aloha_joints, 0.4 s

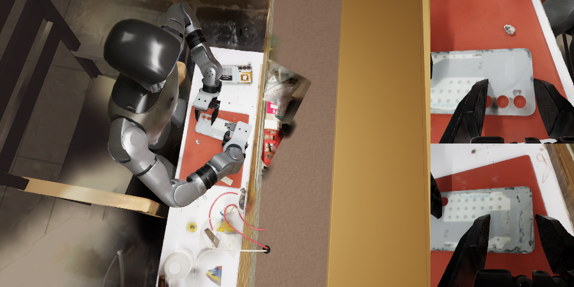R joints -59 -28 67 11 38 31 37, 232 59 22, -11 70 -71, 99 0 -15, 46. L joints 11 61 -26 -34 -1 11 -43, 115 72 21, 8 -70 -71, -100 -1 -10, 45. Camera 268 -267 1024, -9 26 -96, 94 33 0
[0.188, 1.072, -0.461, -0.597, -0.012, 0.198, -0.748, 0.55, -1.026, -0.495, 1.161, 0.199, 0.668, 0.536, 0.650, 0.56]

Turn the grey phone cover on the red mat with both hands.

[0.233, 1.080, -0.460, -0.618, 0.012, 0.176, -0.691, 0.77, -1.045, -0.469, 1.162, 0.260, 0.655, 0.514, 0.700, 0.77]
